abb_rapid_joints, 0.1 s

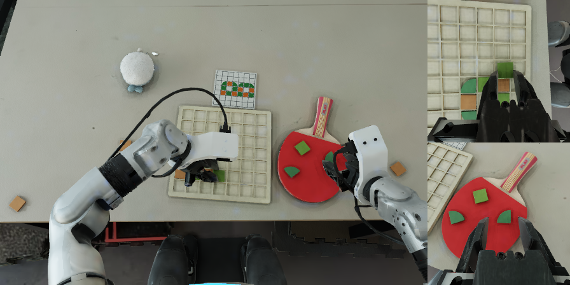R joints -1 -73 8 -10 68 36 6, 296 -260 53, 69 21 -69, 29 -96 0, 45. L joints -65 33 -61 15 -24 40 -63, 279 -4 31, -14 -54 -83, -99 6 13, 23. Camera 89 3 678, 38 -1 -93, -2 -100 0
T_ROB_R: MoveAbsJ [-1.0,-73.0,7.7,-10.4,67.6,35.6,6.2], vmax, fine, tool0;
T_ROB_R: g_MoveTo 45.4;
T_ROB_L: MoveAbsJ [-64.9,32.8,-61.1,15.3,-23.7,40.1,-63.3], vmax, fine, tool0;
T_ROB_L: g_MoveTo 23.5;

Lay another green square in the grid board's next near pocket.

T_ROB_R: g_MoveTo 45.9;
T_ROB_L: MoveAbsJ [-65.6,32.2,-61.5,15.0,-23.6,40.2,-63.3], vmax, fine, tool0;
T_ROB_L: g_MoveTo 11.3;
